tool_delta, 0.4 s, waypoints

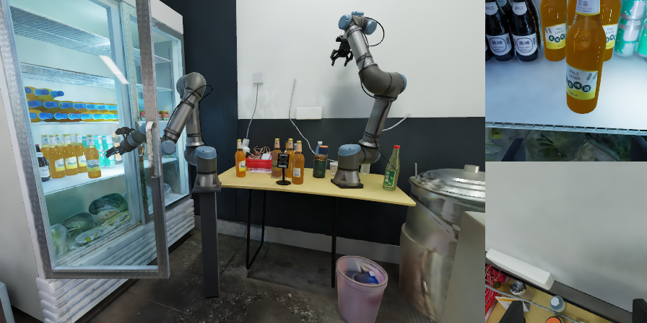R 677 -344 1660, -7 83 55, 100 3 8, 87. L -751 208 1268, -84 48 28, 31 0 95, 88. Camera 362, 0 20 98, 100 1 0

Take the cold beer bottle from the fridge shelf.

L523508573494533502500
